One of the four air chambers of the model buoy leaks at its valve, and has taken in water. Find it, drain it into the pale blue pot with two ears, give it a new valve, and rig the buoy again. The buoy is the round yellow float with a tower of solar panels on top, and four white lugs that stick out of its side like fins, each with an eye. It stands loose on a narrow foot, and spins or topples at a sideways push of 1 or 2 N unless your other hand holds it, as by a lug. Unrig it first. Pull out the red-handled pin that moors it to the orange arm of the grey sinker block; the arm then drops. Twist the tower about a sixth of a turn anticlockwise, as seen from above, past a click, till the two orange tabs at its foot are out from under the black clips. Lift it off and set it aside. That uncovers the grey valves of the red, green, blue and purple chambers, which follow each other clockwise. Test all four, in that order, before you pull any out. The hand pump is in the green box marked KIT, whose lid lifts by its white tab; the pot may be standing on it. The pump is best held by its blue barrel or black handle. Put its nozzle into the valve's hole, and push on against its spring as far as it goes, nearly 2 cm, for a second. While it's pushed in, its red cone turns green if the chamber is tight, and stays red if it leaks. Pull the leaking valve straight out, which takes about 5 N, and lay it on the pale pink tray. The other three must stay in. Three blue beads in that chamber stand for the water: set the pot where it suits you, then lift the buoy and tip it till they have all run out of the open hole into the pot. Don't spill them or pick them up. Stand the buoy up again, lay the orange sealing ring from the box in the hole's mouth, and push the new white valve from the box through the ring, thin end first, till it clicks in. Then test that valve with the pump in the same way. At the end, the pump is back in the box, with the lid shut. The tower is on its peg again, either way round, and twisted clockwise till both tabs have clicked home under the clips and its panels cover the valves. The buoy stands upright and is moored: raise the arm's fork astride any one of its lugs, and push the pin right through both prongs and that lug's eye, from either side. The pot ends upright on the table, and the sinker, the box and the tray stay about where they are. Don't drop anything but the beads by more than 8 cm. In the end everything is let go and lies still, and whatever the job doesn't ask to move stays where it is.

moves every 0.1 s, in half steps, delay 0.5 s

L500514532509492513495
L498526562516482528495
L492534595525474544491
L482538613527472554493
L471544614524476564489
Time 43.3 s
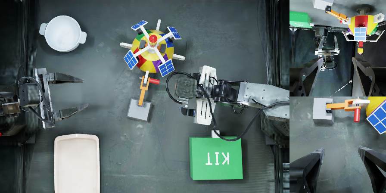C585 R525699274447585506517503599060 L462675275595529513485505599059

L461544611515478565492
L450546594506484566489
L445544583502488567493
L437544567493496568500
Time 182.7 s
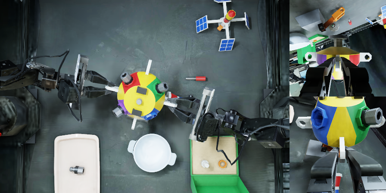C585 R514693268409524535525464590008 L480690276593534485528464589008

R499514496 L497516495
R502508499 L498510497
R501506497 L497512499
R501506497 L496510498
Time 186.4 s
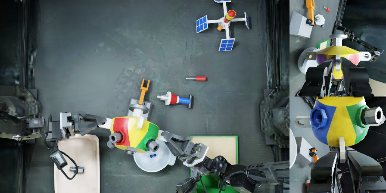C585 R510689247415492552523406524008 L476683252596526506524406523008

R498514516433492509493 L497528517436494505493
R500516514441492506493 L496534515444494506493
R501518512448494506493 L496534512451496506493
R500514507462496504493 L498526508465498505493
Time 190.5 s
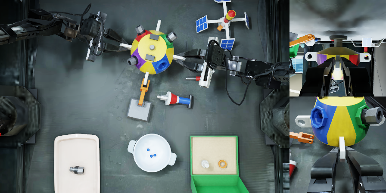C585 R523711306409533523525499597008 L488709314591531474527501596008

R497500507 L502498506
R499500506 L503496505
R499500506 L503498505
R500500507 L503498505
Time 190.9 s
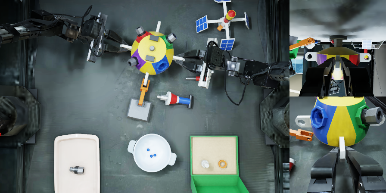C585 R523713306408533523525500597008 L488711315592531474526501596008

R499502506 L502498503
R498500504 L502498503
R498500504 L503498505
L503496505
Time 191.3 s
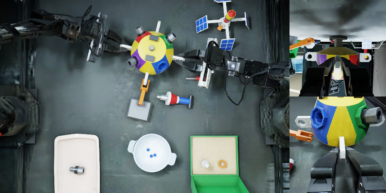C585 R523713306408532524525500597008 L488711315592531475526501596008

L504498502
L504496502
L504498502
R499500503501500502523 L504496502
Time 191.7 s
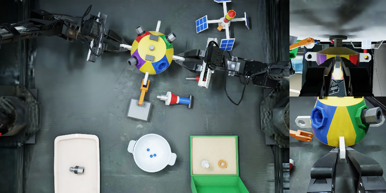C585 R523713307408532524525499597008 L488711315592531475526501597008

R499500503501500502523 L503498501
R499500503500500500518
hold
hold
L503498498
L502498499
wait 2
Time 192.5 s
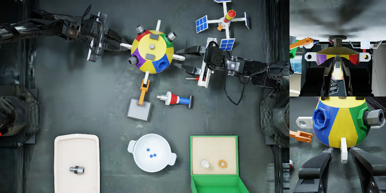C585 R523712307408531524524498597030 L488711315592531476525501597008

R513496498
R523490494
R543484488
R560478481
R557470466484508494500
R548464453469518487500
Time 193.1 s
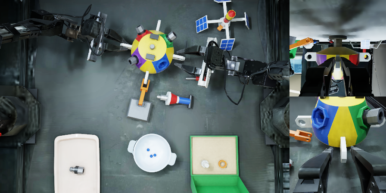C585 R523713307408531524525499597030 L488711315592531476525501597008

R523456424457520486500
R504450403451520488500
R487444381452508494500
R476440371458498499500
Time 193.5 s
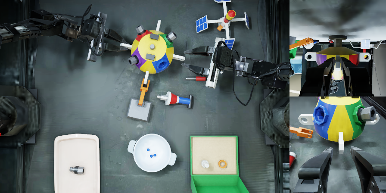C585 R530710306409532525526500597030 L489711315592531476525501597008

R471432368466488504500
R472430367469484504500
R483430364471480503500
R488430361472478502500
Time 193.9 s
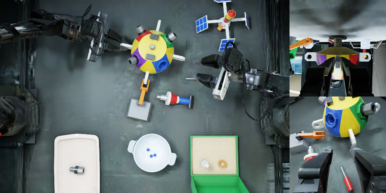C585 R534702294414544526539523589030 L489711315592531476525501597008

R501446355468478492506
R513460351464478486506
R530498354462486465505
R540526362464492450500
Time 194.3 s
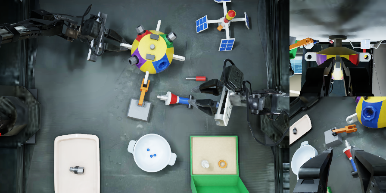C585 R531691271413548512535543583030 L489711315592531476525500597008

R551558383475500437500
R556578401483504432500
R562590424492510428500
R567594438500514428500
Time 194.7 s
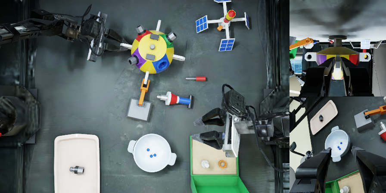C585 R533684243417555489531560573036 L489711315592531476525500597008

R575594454507518428500
R579592463512518429500
R572578475516518438500
R565564482517516447500
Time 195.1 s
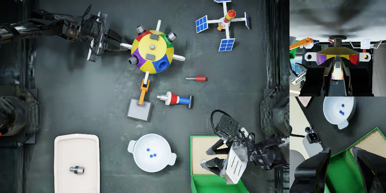C585 R542695227440578482554555564037 L489711315592531476525500597008

R550546488515510461500
R536532493513506472500
R520516494507502486500
R508506494503500493500
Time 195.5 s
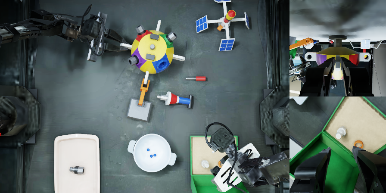C585 R557711220477597491580524555037 L489711315592531476525500597008

R507504496
R504502495
R503502498
hold
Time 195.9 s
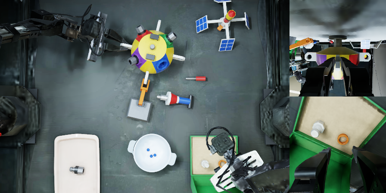C585 R566719219499600500587501549037 L489711315592531476525500597008

R503502498
hold
hold
hold
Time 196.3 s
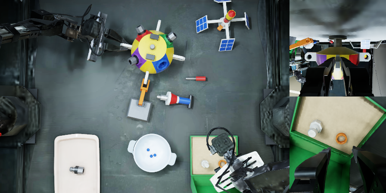C585 R566719219500600500587500549037 L489711315592531476525500597008

hold
hold
R500516500
R501532502
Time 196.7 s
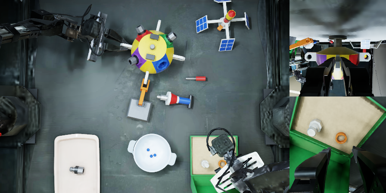C585 R567719219500600500587500549037 L489711315592531476525500597008

R501540502
R506544506
R506538506
R506534506
R506524506
R504518507
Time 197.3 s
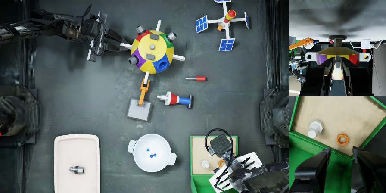C585 R566722218500600500587500549037 L489711315592531476525500597008

R506512506
R506506506
R509506506
R507504507
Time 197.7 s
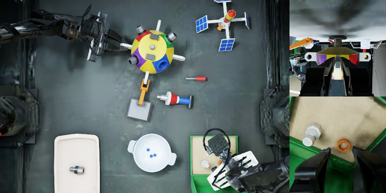C585 R566727218500600500587500550037 L489711315592531476525500597008

R507504507
R506504506
R502502503
R498500501500498500494
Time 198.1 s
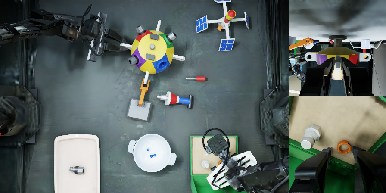C585 R566728218500600500587500550037 L489711315592531476525500597008

R500500500500498500494
hold
hold
hold
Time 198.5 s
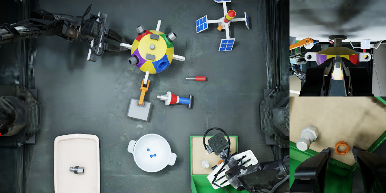C585 R567729219500600501587499550037 L489711315592531476525500597008

hold
R498498501500500500469
R500496500500500500469
R500496500500500500476
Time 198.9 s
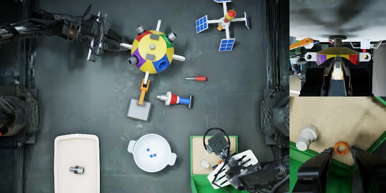C585 R567729219500600501586499550032 L489711315592531476525500597008

R499496498500500500476
R497498499500500500476
hold
R497496499
R496496498
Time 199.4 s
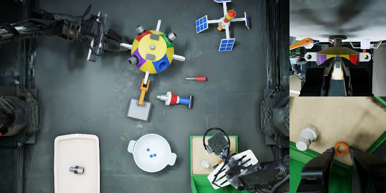C585 R567729219501600501586499551025 L489711315592531476525500597008

hold
R496496498
R495496496
R496498498
R496498498
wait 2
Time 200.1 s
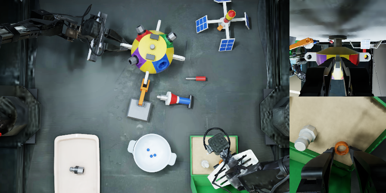C585 R567729219501600501586498551025 L489711315592531476525500597008

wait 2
R499486498
R500474500
R499450498
R500434500
R486446536515502504490
R469466572530504509490
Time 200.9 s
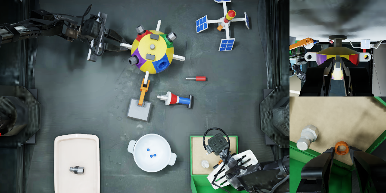C585 R567728219501600501586499550025 L489711315592531476525500597008

R451488613546508515490
R441498634556510518490
R433496644561508522490
R433492647563504522490
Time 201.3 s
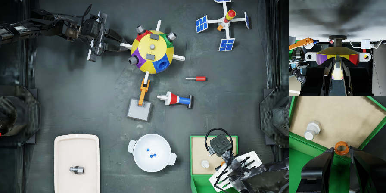C585 R566719220500600503586498550025 L489711315592531476525500597008

R429478645565500524490
R429470645566500526490
R424458638567496527490
R420448631566492530490
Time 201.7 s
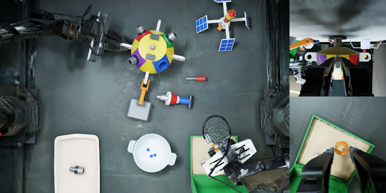C585 R556717242491594532590494544025 L489711315592531476525500597008

R416440619566486533490
R411432608567480534490
R418446587555478528490
R426462569546478522490
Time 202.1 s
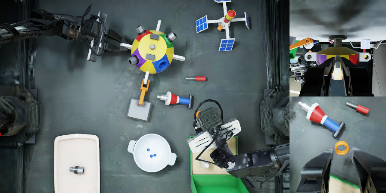C585 R542711267476573564592495540025 L489711315592531476525500597008

R450492551527486511490
R468512541514492503490
R482514527506496501490
R488510518
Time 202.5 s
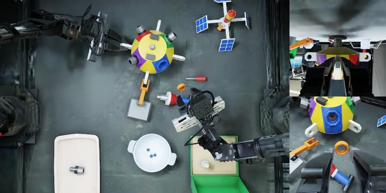C585 R525698286457539582589500546025 L489711315592531476525500597008

R492504506
R495502503
hold
hold
